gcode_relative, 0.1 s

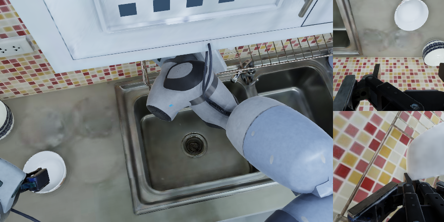R 714 -208 392, 83 -55 -8, -36 -44 -82, 6. L 345 313 403, 48 1 -88, -2 100 0, 88. Camera 141 18 1113, 38 -8 -92, -20 -98 0

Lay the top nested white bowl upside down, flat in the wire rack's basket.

T1 G91 G1 X-0.1 Y-0.2 Z-1.9 A0.0 B0.0 C0.0 S0.4
